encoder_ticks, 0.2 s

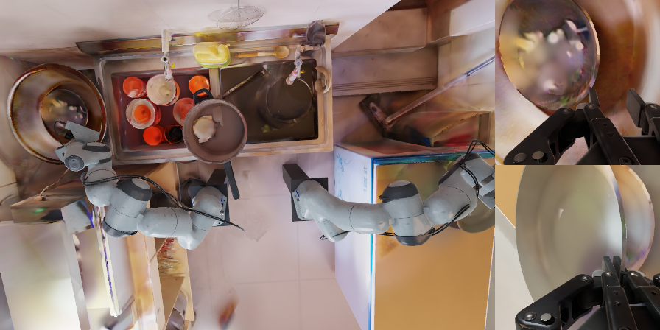R joints -62 29 -19 -93 -35 124 -1, 20 -985 247, -57 -23 -79, 67 43 -61, 6. L joints 53 36 1 -113 -26 177 -68, 388 869 70, 28 36 -89, -49 -74 -46, 34. Camera 453 31 1525, -18 1 -98, -7 -100 0
1339,2375,1832,985,1649,3458,2035,6,2657,2457,2059,759,1751,4061,1275,34

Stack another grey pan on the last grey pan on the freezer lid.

1339,2378,1832,985,1646,3460,2038,0,2657,2457,2059,759,1751,4061,1275,34
